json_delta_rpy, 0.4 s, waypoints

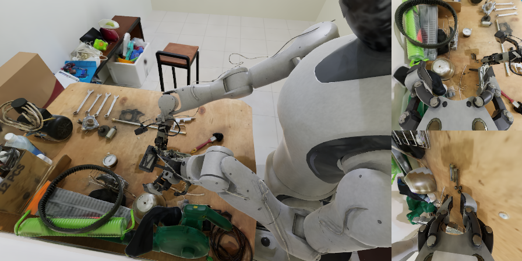R 539 -24 33, 13 71 -69, 1 -70 -72, 16. L 479 137 228, 83 -8 -56, -9 -100 1, 120. Camera 304 355 812, 9 -57 -82, -99 -15 0

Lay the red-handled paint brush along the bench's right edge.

{"right": {"position": {"x": -27.9, "y": -45.9, "z": 23.3}, "rotation": {"roll": -4.0, "pitch": -2.3, "yaw": 3.6}, "grip": 0.33}, "left": {"position": {"x": -0.1, "y": -0.2, "z": -0.3}, "grip": 1.00}}
